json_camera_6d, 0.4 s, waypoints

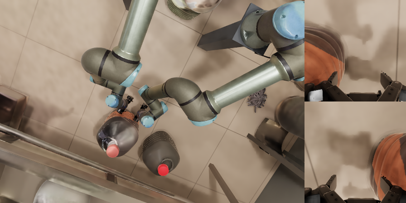R -107 69 1448, -27 -17 95, -54 84 0, 88. L -179 32 1414, 20 11 97, 61 -79 -4, 87. Camera 1531, 5 22 -97
{"right": {"position": [-0.107, 0.069, 1.448], "rotation": [0.797, 0.513, 0.318, -0.542, 0.841, 0.001], "gripper": 0.088}, "left": {"position": [-0.179, 0.032, 1.414], "rotation": [-0.769, -0.597, 0.229, 0.606, -0.794, -0.036], "gripper": 0.087}}

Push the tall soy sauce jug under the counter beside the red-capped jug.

{"right": {"position": [-0.114, 0.077, 1.451], "rotation": [0.797, 0.513, 0.318, -0.542, 0.840, 0.004], "gripper": 0.088}, "left": {"position": [-0.185, 0.040, 1.417], "rotation": [-0.768, -0.599, 0.227, 0.607, -0.794, -0.040], "gripper": 0.087}}
